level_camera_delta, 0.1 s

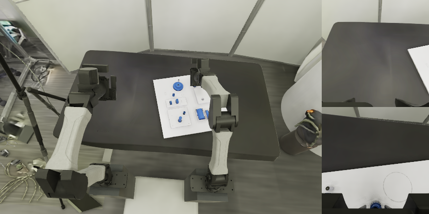R 205 902 640, -4 76 64, 100 1 5, 33. L -244 702 444, 3 66 75, 100 1 -5, 73. Camera 934, 0 88 47, 100 0 0

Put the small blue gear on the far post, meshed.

R500500500500500500499 L500500500500500500501
